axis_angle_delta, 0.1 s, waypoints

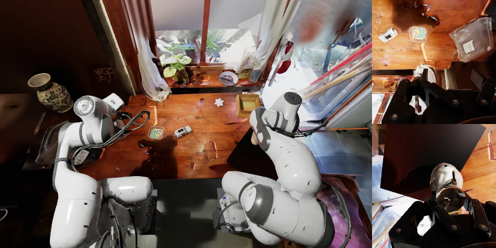R 333 -437 272, 16 -4 -99, 31 95 1, 55. L 347 333 392, 45 -1 -89, 2 100 0, 89. Camera -198 0 1203, 52 0 -85, -2 -100 -1

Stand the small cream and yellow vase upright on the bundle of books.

right position: -1.3 -0.7 -1.8; rotation: -0.73 0.01 0.68 1.0; gripper: 1.4
